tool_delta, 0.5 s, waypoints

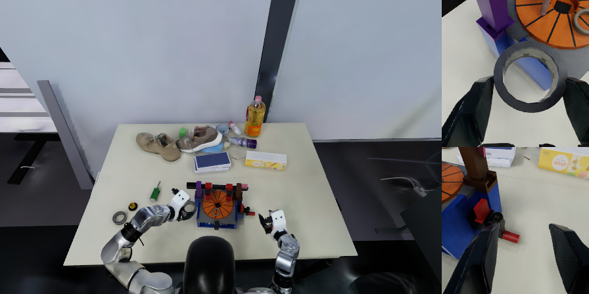R 207 862 393, -34 36 87, 93 2 36, 42. L -104 856 411, 51 70 51, 71 0 -71, 56. Camera 987, 2 75 66, 100 -3 0

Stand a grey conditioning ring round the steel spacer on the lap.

R500500500500500500501 L524550528493498506459
